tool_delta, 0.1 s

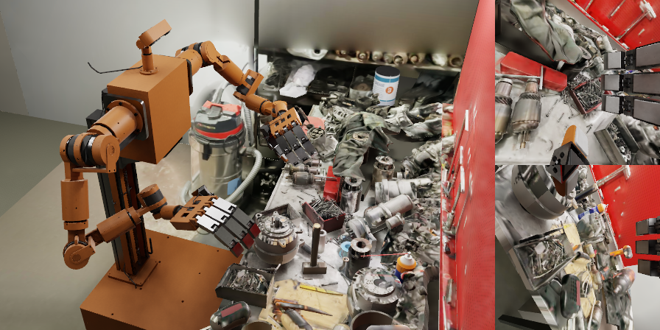R -40 1072 1202, 60 80 4, -3 -3 100, 114, tips -129 -32 147, -226 -161 109, -205 -195 105, -177 -220 91. L 178 1112 1671, 43 90 -2, 71 -35 -61, 56, tips -133 59 129, -150 122 128, -126 149 128, -100 173 116. Camera 1281, 0 56 83, 100 0 0

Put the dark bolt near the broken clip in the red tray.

R500500500t500500500i501501501m501500501r500500500 L531463486500497493513t500497503i489510500m489511500r490511500
